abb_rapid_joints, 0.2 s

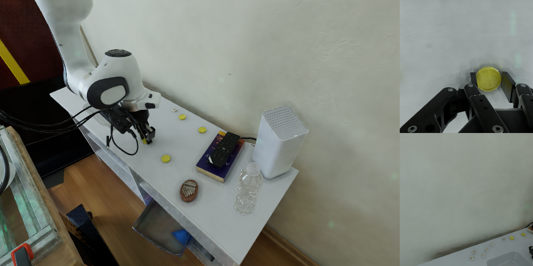R joints -5 42 -1 -140 -8 184 2, 422 -25 14, 0 1 -100, 0 100 1, 37. Camera 191 -573 577, 50 51 -70, 70 -72 -3
MoveAbsJ [-4.6,41.8,-0.9,-140.5,-7.8,183.7,2.3], vmax, fine, tool0;
g_MoveTo 36.6;

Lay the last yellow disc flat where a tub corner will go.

MoveAbsJ [-4.7,39.5,-0.7,-141.8,-7.7,182.8,2.4], vmax, fine, tool0;
g_MoveTo 45.7;
